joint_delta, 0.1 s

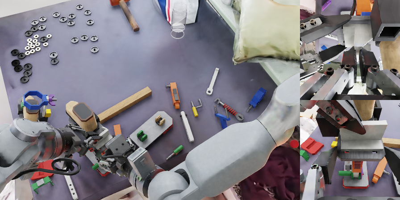R joints 14 57 -86 116 90 12 64, 515 10 198, 83 27 -49, 31 -95 0, 66. L joints -37 -48 87 -96 106 -26 -22, 530 18 225, 23 -61 -76, 94 33 3, 8. Camera 107 52 1030, 50 -23 -84, -42 -91 0

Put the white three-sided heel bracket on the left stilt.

R500500500500500500500486 L501503500485496497501492
